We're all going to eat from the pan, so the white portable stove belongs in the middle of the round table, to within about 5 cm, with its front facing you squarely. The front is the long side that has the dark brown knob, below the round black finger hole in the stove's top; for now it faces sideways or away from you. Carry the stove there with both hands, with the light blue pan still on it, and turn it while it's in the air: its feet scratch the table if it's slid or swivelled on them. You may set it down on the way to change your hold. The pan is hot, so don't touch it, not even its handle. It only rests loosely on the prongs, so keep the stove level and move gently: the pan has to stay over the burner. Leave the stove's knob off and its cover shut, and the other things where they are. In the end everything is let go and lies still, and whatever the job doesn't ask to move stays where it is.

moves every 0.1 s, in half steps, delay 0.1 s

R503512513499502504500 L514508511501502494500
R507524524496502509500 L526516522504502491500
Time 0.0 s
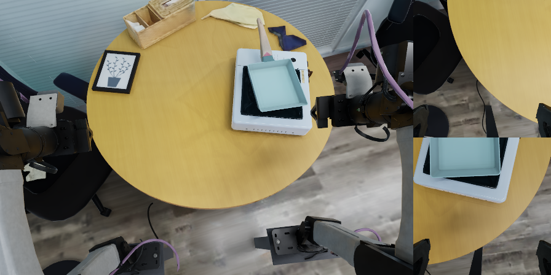C566 R576627322493588547599503510090 L419626305493587549599501513090

R511534537497504516500 L544528534505502485500
R513540544498506520500 L559536541506502479500
R513538548503506523500 L568536547509502475500
R512532550505506526500 L569536549510500473500
R511526547507506524500 L564530548510498473500
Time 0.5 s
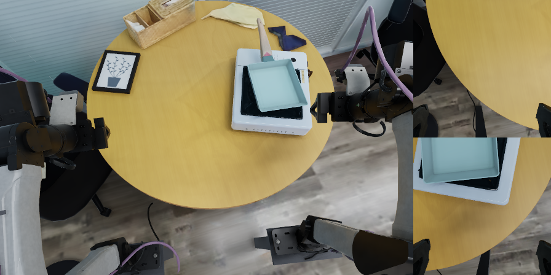C566 R579635328486588545599513505090 L429634311503588548599491509090

R510528549507506524500 L564532548510496473500
R511530547507506526500 L565536550508496473500
R512532550506506528500 L571542552506498473500
R510524541506504522500 L555528542505498477500
R508524540506504522500 L556526542507498477500
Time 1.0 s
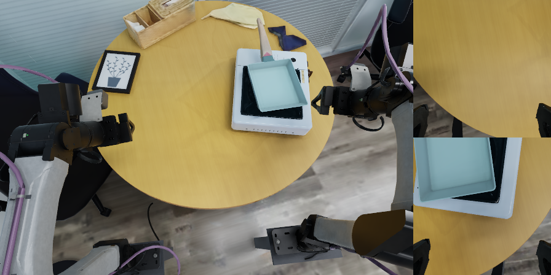C566 R583641336477586546597526500090 L441643318515586549597478509090

R510526541507504524500 L562526544509498475500
R515534546506506528500 L576534547508500473500
R516542548506506530500 L580538549508498471500
R514540550508506530500 L579534553510498471500
R513536548508504528500 L579532553510498469500
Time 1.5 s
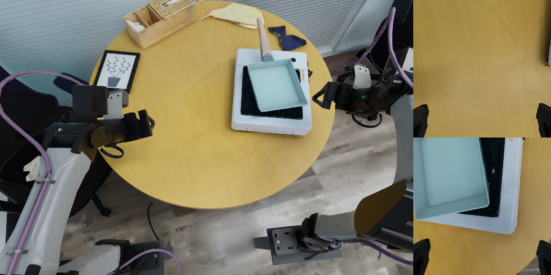C566 R587649343468581549592539496090 L454651324526582550593465508090

R514532548510504529500 L581530554512498470500
R516534548510506531500 L581530552510498469500
R517536546508506530500 L583530550510498469500
R517536546508506530500 L583528550513498468500
R517536544510506531500 L584530548513498468500
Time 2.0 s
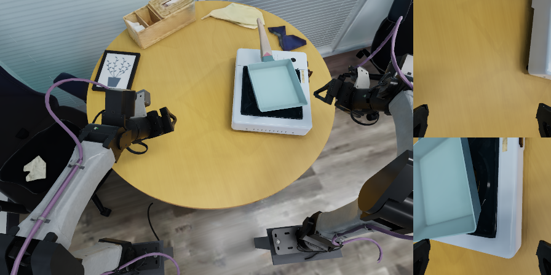C566 R591657351459574553585553492090 L468661332538576552587452507090

R517534544510506531500 L582528546513498468500
R519534545510506533500 L584524546513500466500
R519534545511504533500 L584524546513500466500
R521532545512504531500 L585522544513500466500
R521528547514504530500 L587522543513500466500
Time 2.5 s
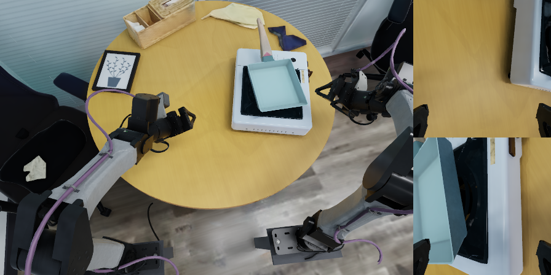C566 R596666358450565557574566489090 L483671338549568555578438506090

R520524551516504530500 L587520543513500466500
R521522554517504528500 L587520543513500466500
R520524553517504528500 L587514545516498464500
R516520548515502526500 L581508543518498465500
R513516544515502524500 L571498539517498467500
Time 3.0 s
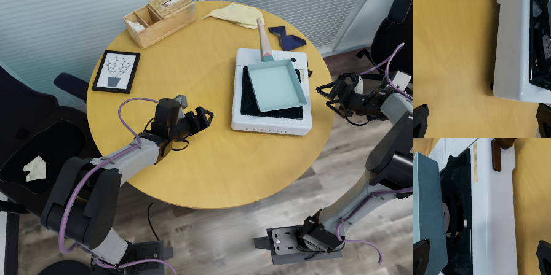C566 R599676365443555561562577489090 L498680344559557557567426504090

R510504533513500517500 L548486533516498475500
R507504526511500515500 L541482529515498479500
R505504524509500514500 L539482527514500481500
R504508521509498514500 L542488525514500481500
R504512519507498514500 L538492522512500484500
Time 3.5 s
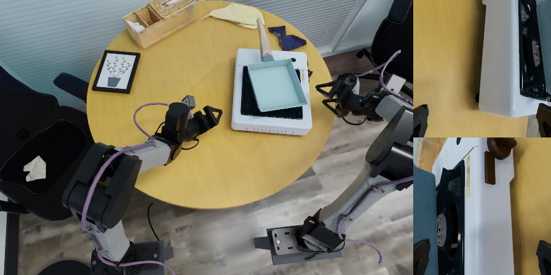C566 R599679369439548563556582491090 L505682348564548560559419502090

R503510517508498512500 L534486521512500484500
R503502513506498509500 L526478520511500488500
R504500511506498509500 L525478519511500488500
R502502511506498509500 L525484517511500488500
R501508513506498509500 L525492516509500488500
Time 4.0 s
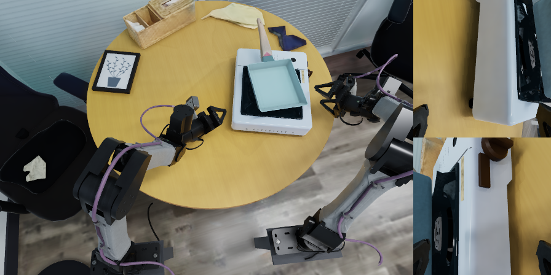C566 R599681371437545564553585492090 L508683349566542562554416500090

R502510511504498509500 L526496514508500489500
R500506508504498509500 L520490512508500491500
R501502506505498507500 L516484513508500493500
R501496506505498505500 L514480513509500494500
R501496506505498505500 L512482513507500495500
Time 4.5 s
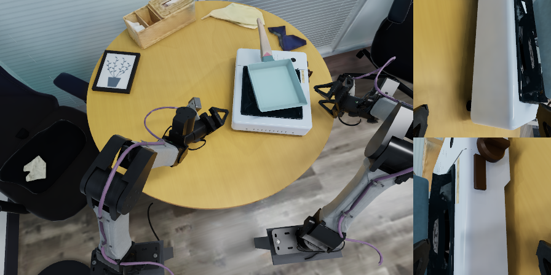C566 R599683371437544564551586492090 L510684350567540562552415499090

R501498504503498505500 L512486511507500495500
R501498504503498505500 L510488510505500497500
L509490508505500497500
L505494505
L504498503
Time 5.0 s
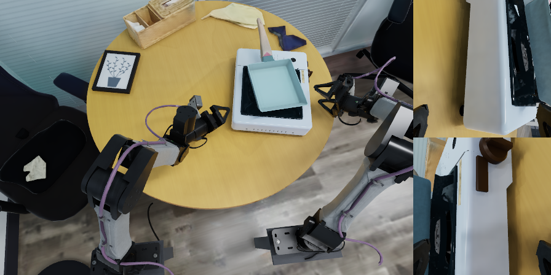C566 R599683372435542564549587493090 L512682351568538563550414497090

hold
hold
hold
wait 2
R501506516 L513504517
R501510535498500502500 L526508532498498502500
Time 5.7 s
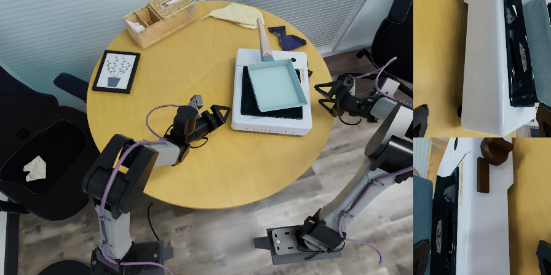C566 R600683372435541564549587494090 L512682352569537563550413496090

R490516537 L533514536
R477522530 L534524523493498503500
R463520519 L524530511491500504500
R462518517 L519530508491500504500
R474518509 L507524504493498503500
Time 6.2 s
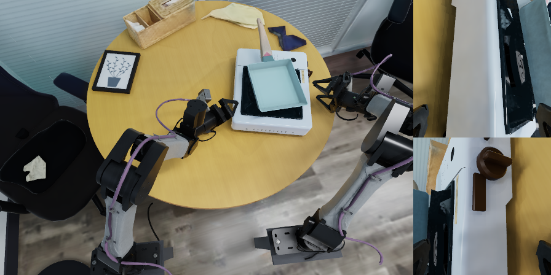C566 R598684379434539564548588495090 L520683358569536563549413495090

R485520501495502497500 L502518502495498503500
R492520498495502497500 L498514498495498503500
R493520496495502497500 L496512497
R491520496495502497500 L496510497
R491520496493502496500 L498510498
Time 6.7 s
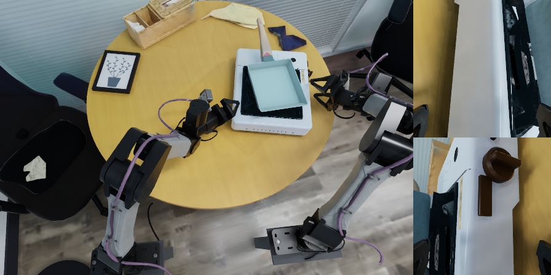C566 R597684379435539565548588495090 L520684358568536563550413496090

R493518496494500499500 L498510498
R494510499 L498508498
R491502504 L505504503
R488494510502500498500 L514500509500502500500
R480496516 L523502515
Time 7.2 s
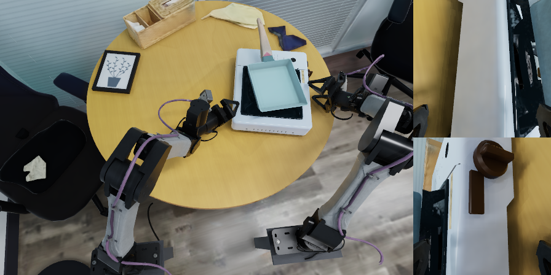C566 R596687379435542564549587493090 L521685359568538563550414497090

R476502519 L527508518
R485500515 L520510512
R487502514 L516512510
R491504512 L514508509
R491504512 L514504511
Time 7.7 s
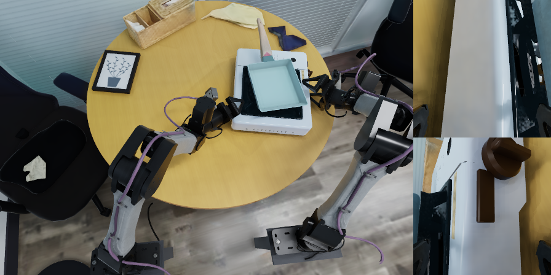C566 R592687382435541564549587494090 L525687362568538562550414497090

R489504512 L514504509
R489504512 L512506509
R492504511 L511506508
R494504509 L509506506
R494502507 L507504506
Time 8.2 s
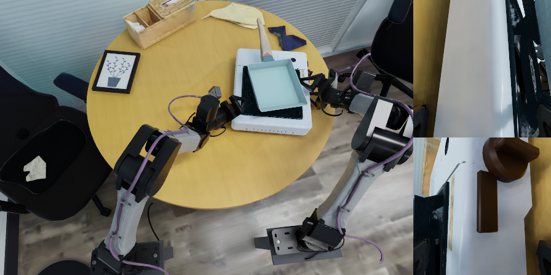C566 R589689384435541564549587493090 L528688363568538562550414497090

R497500505 L505502503
R499498504 L502502502
R501500504500500500487 L500504502500500500487
R502502502500500500487 L500506500500500500487
R502502502500500500460 L500504500500500500460
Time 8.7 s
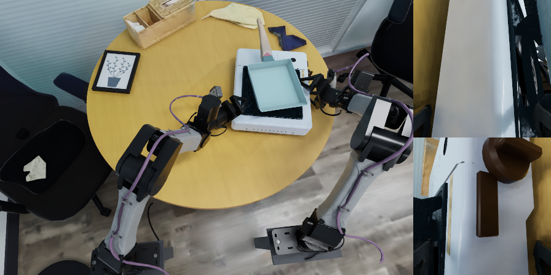C566 R589689384435542564549587493078 L528688364568538563551414497078

R502500502502500500460 L500502500502500500460
R504500501500502500460 L500496500502500498460
R504502503500502498460 L502496500502500498460
R504502503498502498460 L502496500502500498460
R504502503
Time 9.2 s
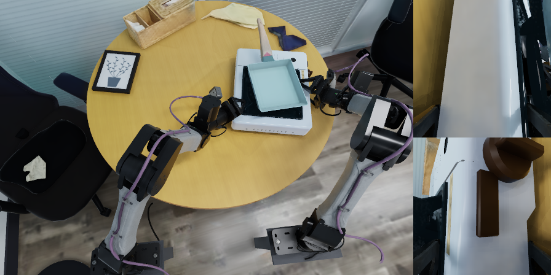C566 R588689384435541564548587494071 L528689364568539563551414498069

R504500503
R504500501 L502496500
R504500503
L502496500
L502496500
L502496500
hold
R503478505504500501490 L502480502504500499490
R503458507508500500490 L501464504508500500490
R502438509510498500490 L499448506510500500490
R501416513514498501490 L498434510513498499490
R501418513514498501490 L498436508512498501490
R502420511514498501490 L498436508512500501490
R504420511514498501490 L498436508512498501490
R504420511515498499490 L498436508513498499490
R502420511515498499490 L498436508513498499490
R504420511515498499490 L498436508513498499490
R504422511515498499490 L498440508513500499490
R503426513515498499490 L500440510513500499490
